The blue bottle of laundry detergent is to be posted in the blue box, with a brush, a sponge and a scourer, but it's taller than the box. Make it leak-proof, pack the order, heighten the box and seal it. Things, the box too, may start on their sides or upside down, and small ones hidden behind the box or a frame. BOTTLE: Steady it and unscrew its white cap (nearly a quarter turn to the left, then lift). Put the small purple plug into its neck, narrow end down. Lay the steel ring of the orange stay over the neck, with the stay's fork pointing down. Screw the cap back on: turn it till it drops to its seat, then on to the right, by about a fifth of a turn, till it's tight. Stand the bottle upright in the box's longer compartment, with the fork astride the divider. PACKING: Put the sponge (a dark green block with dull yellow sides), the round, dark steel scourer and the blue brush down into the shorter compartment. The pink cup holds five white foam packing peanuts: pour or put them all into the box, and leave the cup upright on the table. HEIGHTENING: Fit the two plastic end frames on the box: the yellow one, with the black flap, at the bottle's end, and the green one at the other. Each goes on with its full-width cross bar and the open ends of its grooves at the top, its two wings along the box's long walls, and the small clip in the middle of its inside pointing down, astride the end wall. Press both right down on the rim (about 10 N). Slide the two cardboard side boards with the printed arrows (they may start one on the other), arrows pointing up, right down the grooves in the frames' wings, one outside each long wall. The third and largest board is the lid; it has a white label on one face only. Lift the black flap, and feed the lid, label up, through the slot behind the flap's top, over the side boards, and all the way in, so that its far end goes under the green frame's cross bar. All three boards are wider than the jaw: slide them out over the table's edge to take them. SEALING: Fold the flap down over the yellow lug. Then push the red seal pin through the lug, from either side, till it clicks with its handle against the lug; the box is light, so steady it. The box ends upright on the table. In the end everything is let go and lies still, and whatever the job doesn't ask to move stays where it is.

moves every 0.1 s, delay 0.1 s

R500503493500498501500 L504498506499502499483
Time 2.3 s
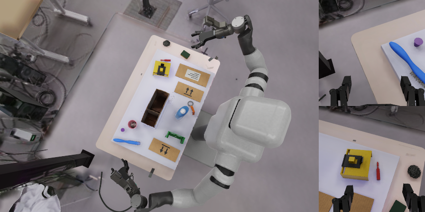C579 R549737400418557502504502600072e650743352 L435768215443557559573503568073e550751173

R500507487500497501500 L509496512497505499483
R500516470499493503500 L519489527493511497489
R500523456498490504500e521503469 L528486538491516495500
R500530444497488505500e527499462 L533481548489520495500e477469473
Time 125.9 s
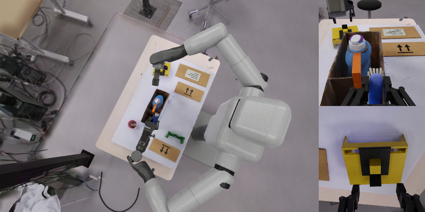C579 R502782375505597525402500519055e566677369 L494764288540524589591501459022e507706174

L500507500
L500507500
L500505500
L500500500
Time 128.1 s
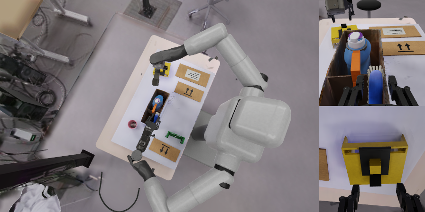C579 R502782375505597525402500519055e566677369 L495766287541523588590501457048e507706174

L487494477500499500524
L483491470500498500506
L477491476500494500500
L476491485500492500500
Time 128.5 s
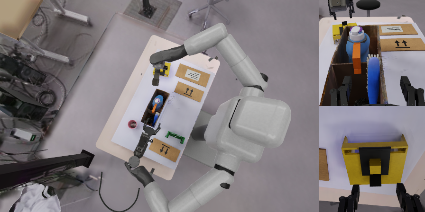C579 R502782375505597525402500519055e566677369 L489763278538523589592501460072e509704170

L468491489499487500500
L460490490498482500500
L462494490498482500500
L468500491499485500500
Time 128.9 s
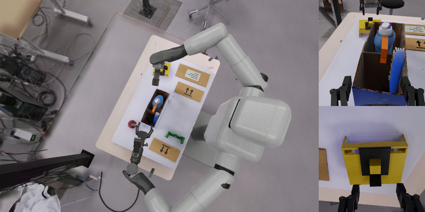C579 R502782375505597525402500519055e566677369 L475760274518525595598500481072e512703165

L473512490499487500500e506507495
L476522489499488500500e504511498
L478538487500488499500
L479549487500489499500
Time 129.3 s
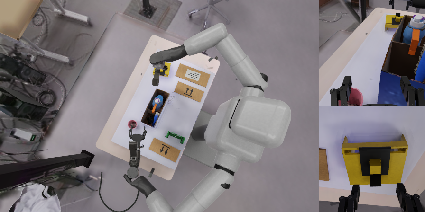C579 R502782375505597525402500519055e566677369 L463768270500525597600501500072e514706165

L483555487499491499500
L485553487499492499500
L488544490499493499500
L491536492499494499500e501524511
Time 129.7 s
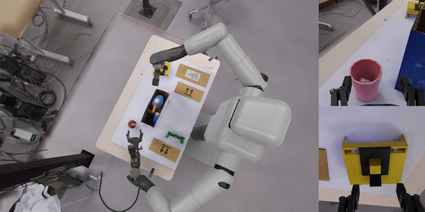C579 R502782375505597525402500519055e566677369 L457787266489526596599501511072e512714170

L494524494500496499500e503518507
L496515496
L497506498
L498502500
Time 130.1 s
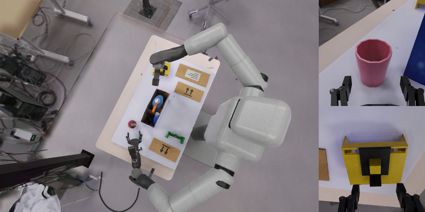C579 R502782375505597525402500519055e566677369 L455794264486526596599500515072e512719173

hold
hold
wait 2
L499501506
L498504512
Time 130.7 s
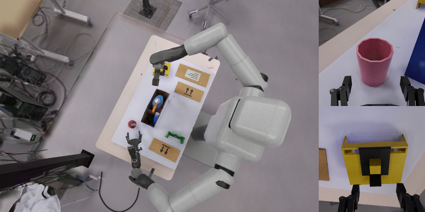C579 R502782375505597525402500519055e566677369 L455795265486526596599500515072e511721174

L497506519
L496507521
L497505519
L498504515
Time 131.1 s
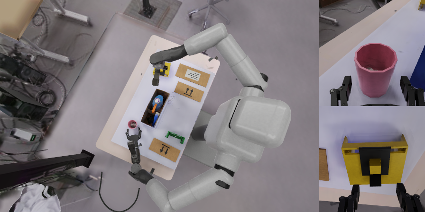C579 R502782375505597525402500519055e566677369 L454797272486526596599499515072e510723179

L497503513
L497503513
L497502511
L498502509
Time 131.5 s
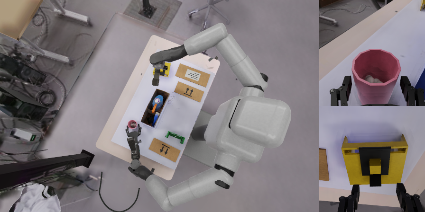C579 R502782375505597525402500519055e566677369 L453798277486526596599499515072e509725182

L498501504
hold
hold
hold
